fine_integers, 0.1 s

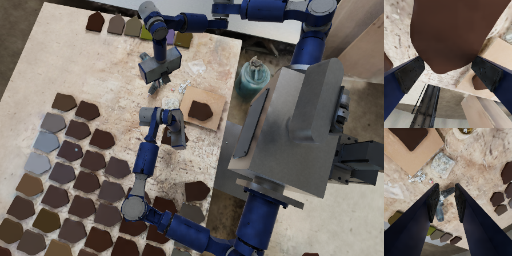R 467 -105 211, 10 11 -99, 57 81 14, 24. L 300 65 95, -14 0 -99, 45 -89 -6, 81. Camera 210 184 1001, 7 -19 -98, -93 -37 0
46741,-10531,21086,9325,29308,2038,2433,30019,6517,9521,-30146,-7261,2093,8141

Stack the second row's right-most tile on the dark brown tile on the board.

46423,-10156,20930,9262,29396,2088,2438,28499,-308,8319,-30296,-6886,1949,4034
